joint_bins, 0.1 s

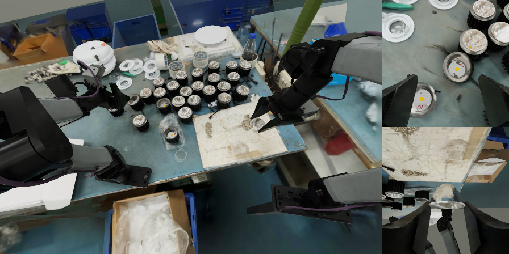R joints 20 86 64 -70 -20 86, 198 -141 137, -14 30 -94, -92 -40 1, 47. L joints 40 70 24 11 46 24, 296 412 107, 90 -19 -39, -19 -98 4, 87. Camera -89 0 571, 49 15 -86, 16 -98 -8

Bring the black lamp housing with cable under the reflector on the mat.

128 128 128 128 128 128 119 143 134 126 129 136 137 255
